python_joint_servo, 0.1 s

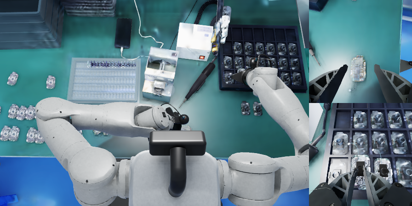R joints -68 -25 52 -100 94 44 -35, 476 -342 62, 50 0 -86, -2 -100 -1, 15. L joints 34 -49 7 -129 -74 50 24, 226 -71 75, 11 -51 -86, -97 -24 2, 56. Camera -45 48 1195, 32 0 -95, 1 -100 0
right.servo_j([-1.189, -0.429, 0.904, -1.751, 1.639, 0.772, -0.610])
right.gripper.move(0.015)
left.servo_j([0.585, -0.861, 0.115, -2.245, -1.292, 0.876, 0.423])
left.gripper.move(0.056)

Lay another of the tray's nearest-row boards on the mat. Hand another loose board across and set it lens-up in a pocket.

right.servo_j([-1.170, -0.415, 0.871, -1.750, 1.650, 0.755, -0.606])
right.gripper.move(0.000)
left.servo_j([0.560, -0.905, 0.202, -2.185, -1.246, 0.823, 0.417])
